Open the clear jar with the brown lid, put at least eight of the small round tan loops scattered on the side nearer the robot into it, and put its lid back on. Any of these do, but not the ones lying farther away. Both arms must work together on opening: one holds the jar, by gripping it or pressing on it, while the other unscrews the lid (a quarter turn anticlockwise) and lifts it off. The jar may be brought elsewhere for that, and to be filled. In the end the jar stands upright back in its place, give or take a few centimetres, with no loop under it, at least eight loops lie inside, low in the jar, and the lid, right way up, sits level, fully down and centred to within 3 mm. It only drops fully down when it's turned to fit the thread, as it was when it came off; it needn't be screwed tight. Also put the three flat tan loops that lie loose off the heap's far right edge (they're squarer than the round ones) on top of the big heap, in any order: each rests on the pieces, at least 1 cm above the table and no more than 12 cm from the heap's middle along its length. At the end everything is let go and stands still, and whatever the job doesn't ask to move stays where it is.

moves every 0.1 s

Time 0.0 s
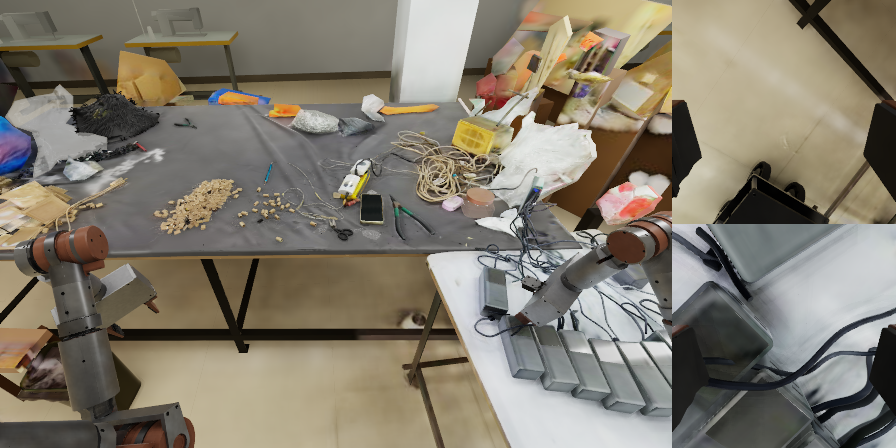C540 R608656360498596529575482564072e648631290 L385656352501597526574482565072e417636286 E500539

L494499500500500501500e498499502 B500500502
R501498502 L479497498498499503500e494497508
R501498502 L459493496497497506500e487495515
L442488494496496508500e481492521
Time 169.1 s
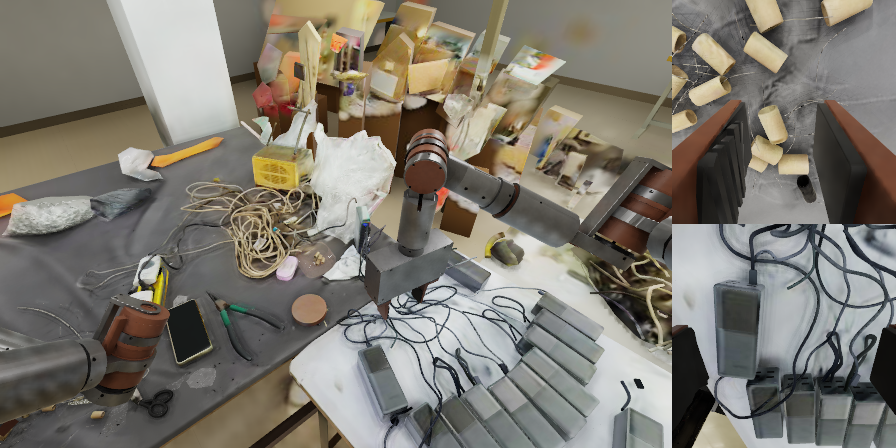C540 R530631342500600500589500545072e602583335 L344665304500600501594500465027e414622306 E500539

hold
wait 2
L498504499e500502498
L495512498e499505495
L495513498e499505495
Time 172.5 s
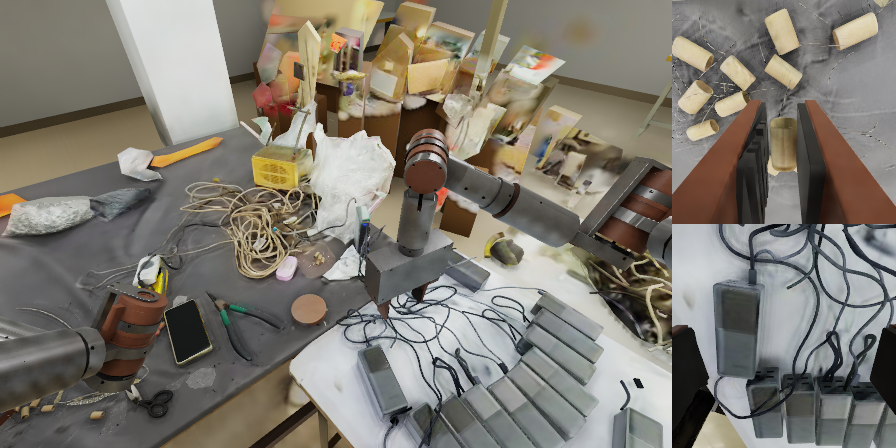C540 R530631342500600500589500545072e602583335 L343663307499600501594501465011e414619309 E500539

L514479556506504500490e505496503
L523473566506505500490e507494503
L533468569505506500490e508493504
L542464567504506500490e508492505
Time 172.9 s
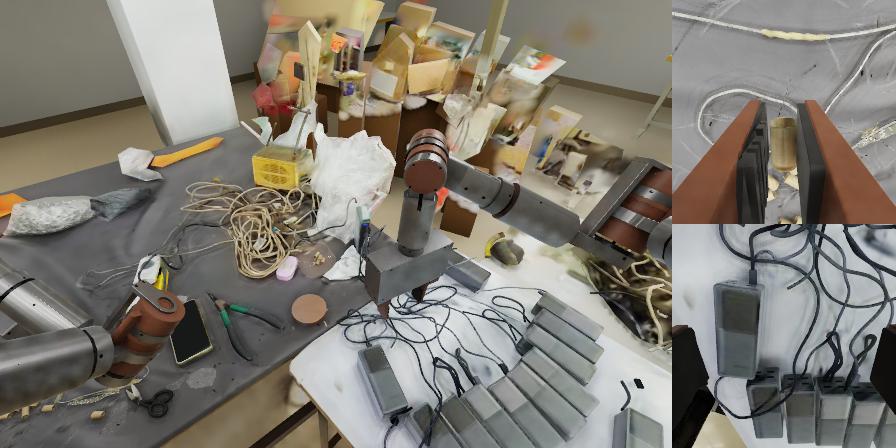C540 R530631342500600500589500545072e602583335 L352652334500599510591504460011e417617311 E500539

L548462561504507500490e509491505
L551463551503507500490e509491505
L549467540502505501490e509491504
L544472530501505502490e509493503
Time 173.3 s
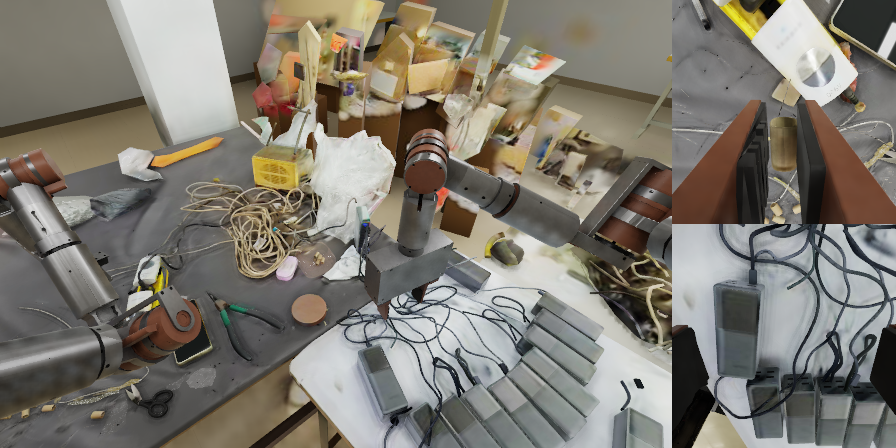C540 R530631342500600500589500545072e602583335 L376635358502599514588505452011e421613313 E500539

L534479519500504502490e507494502
L519488510e504497501
L507495504e502499500
hold
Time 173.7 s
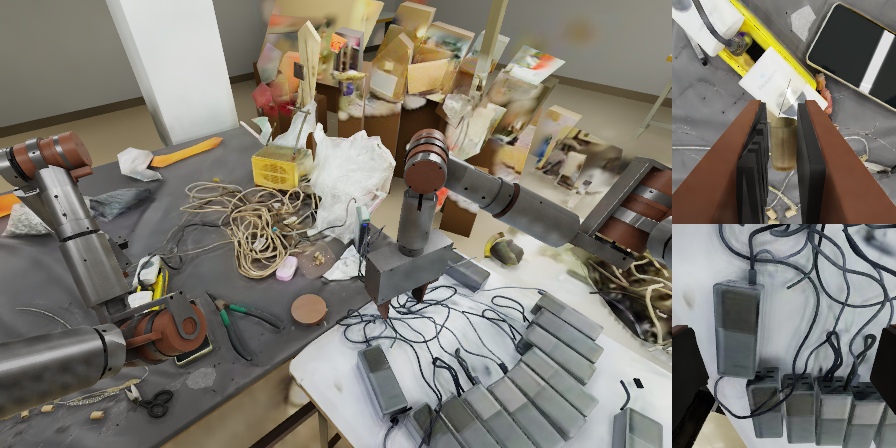C540 R530631342500600500589500545072e602583335 L383630362501599514586507450011e423611313 E500539

hold
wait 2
L501500503e500500500
L504498511502500501490e500500500
L509495521504501503490e500500500
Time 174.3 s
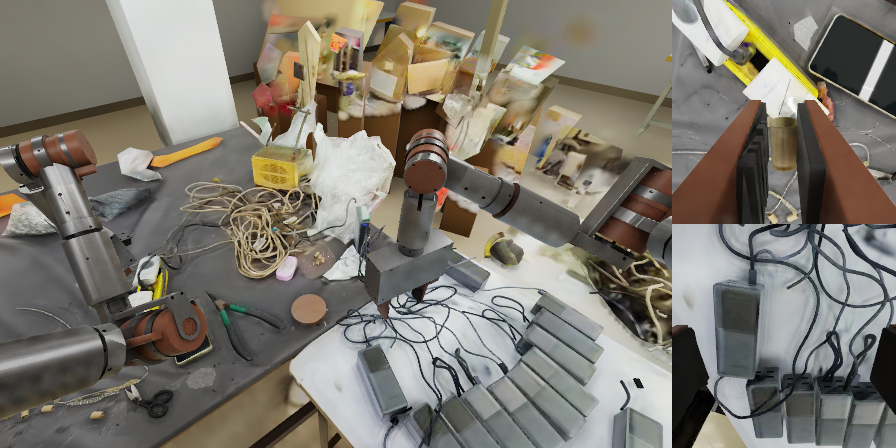C540 R530631342500600500589500545072e602583335 L385630366499599516586509450011e423611314 E500539

L515494531506501503490e499500501
L522492538507501503490e499499502
L529491543508502503490e499498503
L538492546509502502490e499498503
